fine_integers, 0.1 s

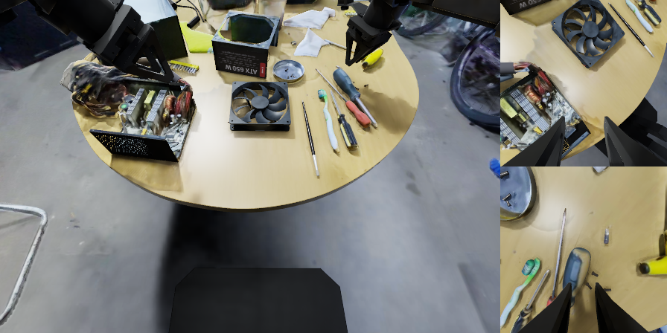R 714 -224 67, 4 11 -99, 56 -83 -7, 25. L 522 169 178, 17 -45 -88, -68 -69 23, 39. Base. Camera 219 25 407, 50 0 -87, 0 -100 0
71388,-22442,6687,-29122,-8819,-1129,2480,52213,16893,17768,25469,-9672,4601,3887,0,0,0

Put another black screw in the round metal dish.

70966,-24552,6783,-29475,-9034,-765,2598,52222,16881,17767,25471,-9676,4605,4034,0,0,-7
